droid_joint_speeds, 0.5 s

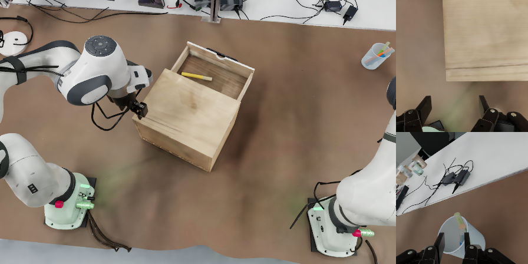R joints -8 54 -43 -83 99 104 -77, 725 -868 166, 71 44 -55, 11 -84 -53, 32. L joints -43 -34 -5 -150 -2 115 -23, 244 262 293, 1 0 -100, -37 -93 0, 70. Camera -174 1 1164, 39 3 -92, 9 -100 1

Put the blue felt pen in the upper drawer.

[-0.03, 0.11, 0.08, 0.10, 0.06, 0.08, 0.00, 0.63, 0.00, 0.00, 0.00, 0.00, 0.00, 0.00, 0.00, 0.20]
